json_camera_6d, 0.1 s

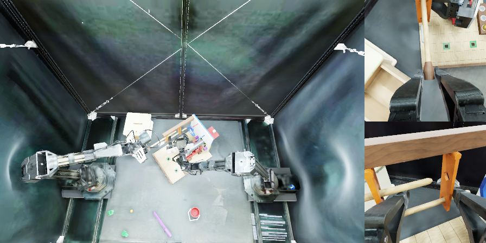R -36 68 1195, -26 -80 54, 97 -22 14, 61. L -188 146 1121, 48 7 88, 56 74 -36, 15. Camera 1248, 2 -44 -90
{"right": {"position": [-0.036, 0.068, 1.195], "rotation": [-0.008, -0.559, -0.829, 0.967, -0.216, 0.136], "gripper": 0.061}, "left": {"position": [-0.188, 0.146, 1.121], "rotation": [0.676, -0.665, -0.317, 0.563, 0.744, -0.361], "gripper": 0.015}}

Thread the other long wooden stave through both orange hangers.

{"right": {"position": [-0.036, 0.069, 1.195], "rotation": [-0.009, -0.559, -0.829, 0.967, -0.216, 0.136], "gripper": 0.063}, "left": {"position": [-0.180, 0.140, 1.123], "rotation": [0.673, -0.667, -0.319, 0.563, 0.742, -0.363], "gripper": 0.010}}
